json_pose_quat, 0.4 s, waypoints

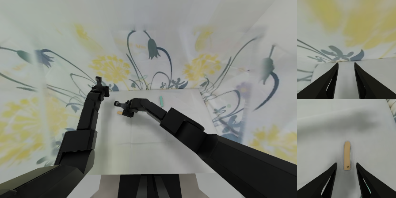R 445 190 56, 6 56 -83, 99 -11 0, 49. L 613 353 126, 84 11 -53, 3 -99 -16, 40. Base. Camera 223 23 641, 49 -1 -87, 0 -100 1
{"right": {"position": [0.445, 0.190, 0.056], "rotation": [0.198, -0.713, -0.636, -0.218], "gripper": 0.049}, "left": {"position": [0.613, 0.353, 0.126], "rotation": [0.077, -0.874, 0.027, -0.479], "gripper": 0.040}, "base": [0.000, 0.000, 0.000]}

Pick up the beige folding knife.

{"right": {"position": [0.448, 0.175, 0.024], "rotation": [0.198, -0.714, -0.635, -0.219], "gripper": 0.041}, "left": {"position": [0.613, 0.352, 0.126]}}
